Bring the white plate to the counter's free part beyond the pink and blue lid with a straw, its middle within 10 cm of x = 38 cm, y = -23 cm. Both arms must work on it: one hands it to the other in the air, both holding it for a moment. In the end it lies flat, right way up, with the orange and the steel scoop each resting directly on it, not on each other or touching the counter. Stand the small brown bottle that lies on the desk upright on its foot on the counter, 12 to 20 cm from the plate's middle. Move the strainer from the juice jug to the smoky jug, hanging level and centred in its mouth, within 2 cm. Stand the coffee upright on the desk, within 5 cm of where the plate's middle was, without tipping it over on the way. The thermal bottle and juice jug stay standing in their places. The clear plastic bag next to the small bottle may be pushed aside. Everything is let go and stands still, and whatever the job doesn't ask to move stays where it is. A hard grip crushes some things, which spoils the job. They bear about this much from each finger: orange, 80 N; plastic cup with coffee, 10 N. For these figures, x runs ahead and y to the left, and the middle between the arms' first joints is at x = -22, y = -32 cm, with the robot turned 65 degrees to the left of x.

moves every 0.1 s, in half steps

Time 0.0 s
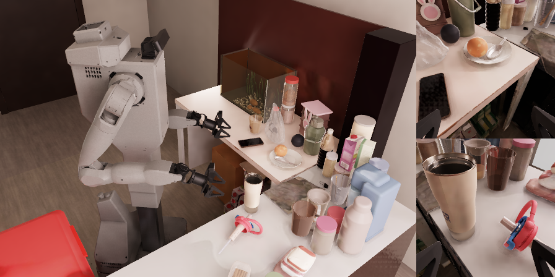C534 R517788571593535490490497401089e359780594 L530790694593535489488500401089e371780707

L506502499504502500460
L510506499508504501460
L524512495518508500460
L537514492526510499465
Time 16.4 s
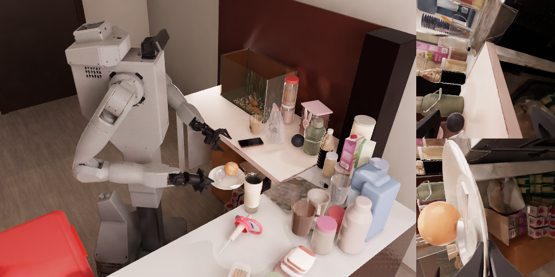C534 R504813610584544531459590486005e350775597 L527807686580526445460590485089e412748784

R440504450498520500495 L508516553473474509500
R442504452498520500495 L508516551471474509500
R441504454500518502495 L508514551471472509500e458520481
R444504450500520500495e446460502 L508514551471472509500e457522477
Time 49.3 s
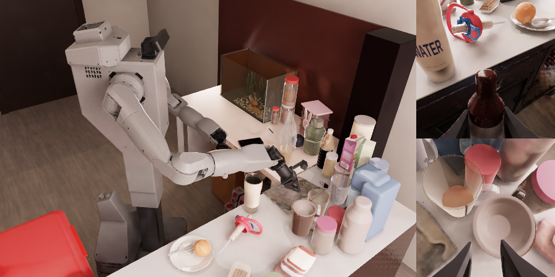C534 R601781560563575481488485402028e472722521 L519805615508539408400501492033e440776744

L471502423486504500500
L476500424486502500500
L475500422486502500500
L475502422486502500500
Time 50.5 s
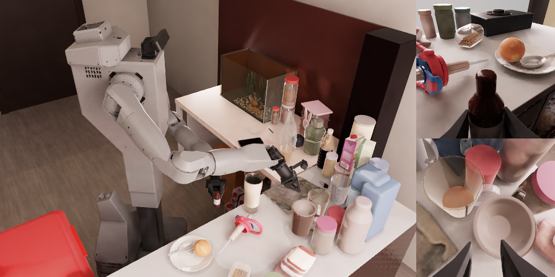C534 R601781560563575481488485402028e472720521 L508810574504517401400499496033e437786711

L483502419490502499500
L485500419490502499500
L487498421488502499500
L487498423488502499500
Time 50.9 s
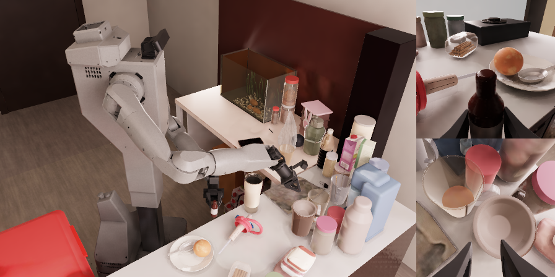C534 R601781560563575481488485402028e472720521 L504812560502510401400498498033e438787699

L492496449494502499500
L493504456496502498500
Re504488498 L496510460494500497500
Re504488498 L498520462
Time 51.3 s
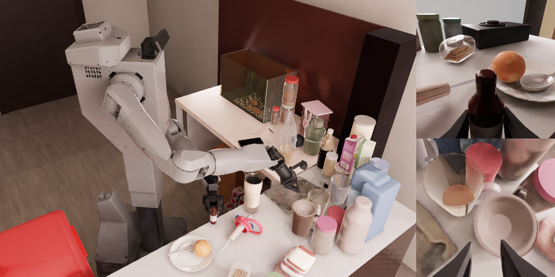C534 R600782560563575481488485402028e473719520 L504815552502508400400498498033e439786691

R502494500 L495506472
R502494498 L495500474
L500504480
R498504498 L502510482
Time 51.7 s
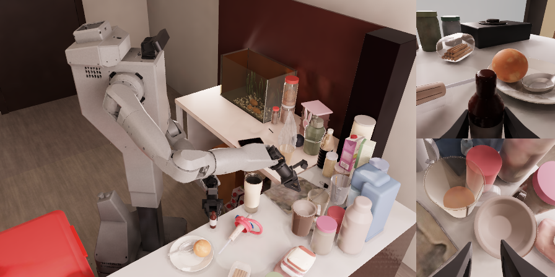C534 R601781560563575481488485402028e473718520 L503817549502507400400499498033e439786687

L498508484
L498502486
L499502488e516496496
L498504486e520494496
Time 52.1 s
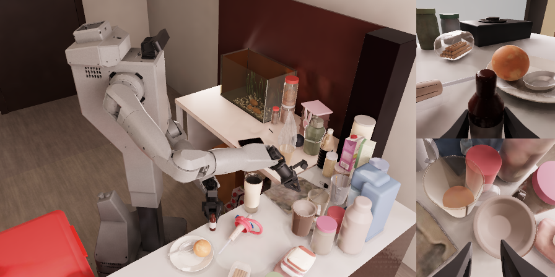C534 R601781560563575481488485402028e473718520 L502819546502507400400499498033e440785686

L501506488
L505506493
L502506496
Re504490498 L500504498
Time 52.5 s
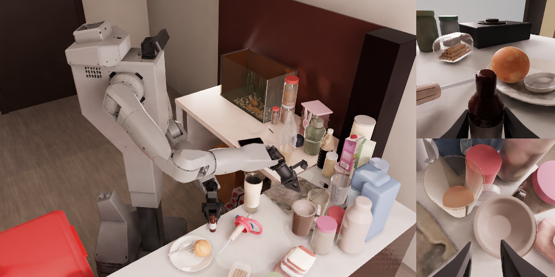C534 R601781560563575481488485402028e473718520 L503819545501505400400499498033e442785685

Re504490498 L500504498
R502496500 L500504498
R502496500
hold
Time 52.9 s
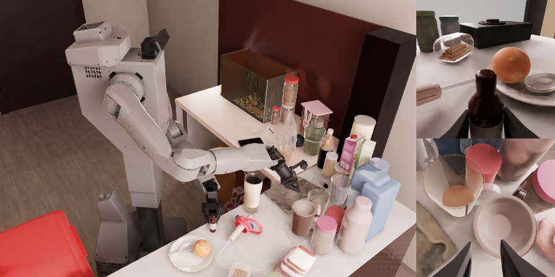C534 R601781560563575481488485402028e473717520 L503819545502505400400499498033e442784685

hold
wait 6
L500504500
L500508500
L500508500500500500529
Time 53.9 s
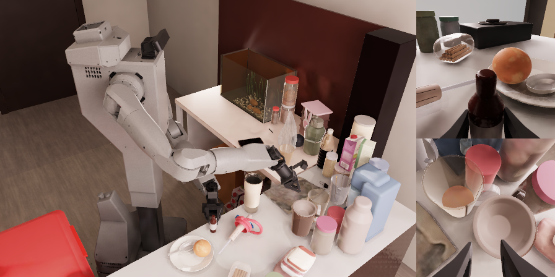C534 R601781560563575481488485402028e473717520 L503819545502505400400500498038e442784684

L498504500498500500529
L498498500498502500519
L498492498
L500490498
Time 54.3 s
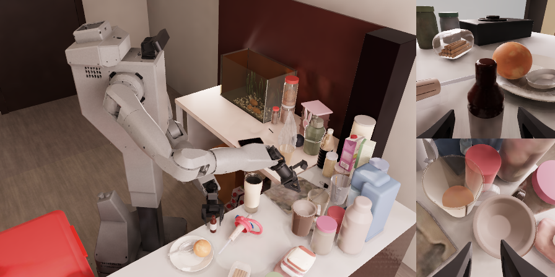C534 R601781560563575481488485402028e473717520 L503821545502506400400499498062e442784684

L498492498
L498492498
L499492508
L498492518
L500492540
L498494559
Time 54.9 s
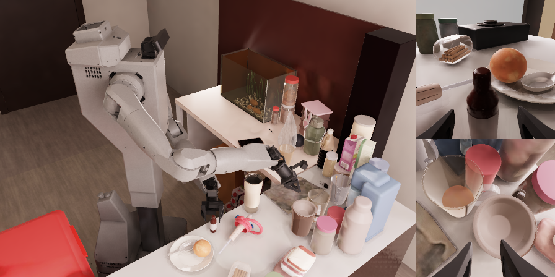C534 R601781560563575481488485402028e473717520 L502818549501504400400500499062e441785688

L502492570
L504488572
L501480564
L500478554
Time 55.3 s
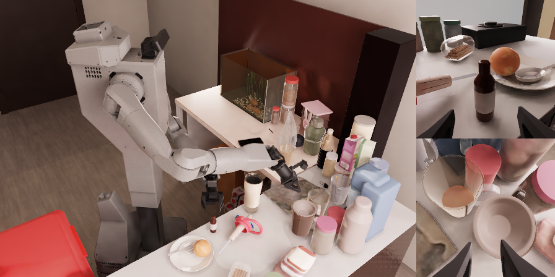C534 R601781560563575481488485402028e473717520 L502814561501505400400500499062e439786700

L498484538
L501482542
L500476550
L501480546
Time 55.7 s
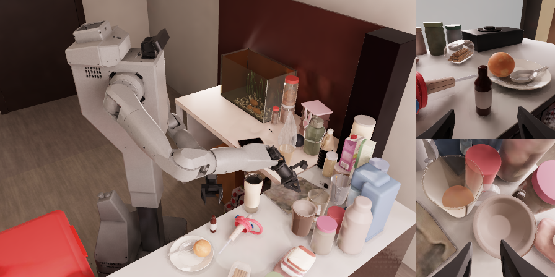C534 R601781560563575481488485402028e473717520 L502809569501504400400500499062e437786708

L504492536
L500498516
L499500506
hold
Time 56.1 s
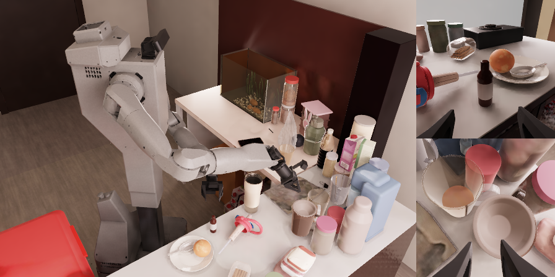C534 R601781560563575481488485402028e473717520 L503809573501506400400500499062e437786712

hold
hold
hold
hold
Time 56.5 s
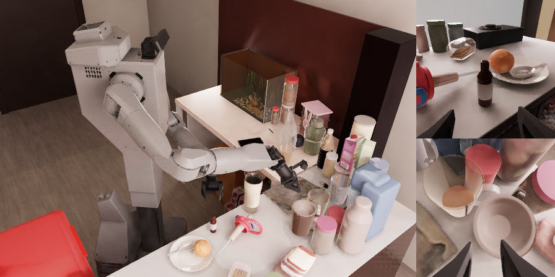C534 R601781560563575481488485402028e473717520 L503809573501506400400500499062e437786712

hold
hold
hold
hold
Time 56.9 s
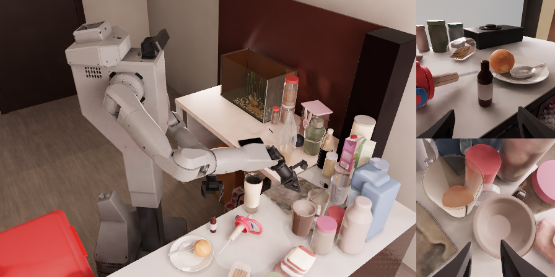C534 R601781560563575481488485402028e473717520 L503809573501506400400500499062e437786712

hold
hold
hold
hold
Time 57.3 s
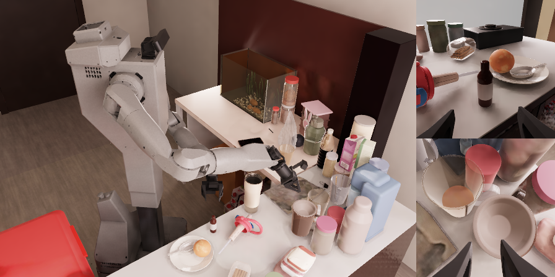C534 R601781560563575481488485402028e473717520 L503809573501506400400500499062e437786712

done
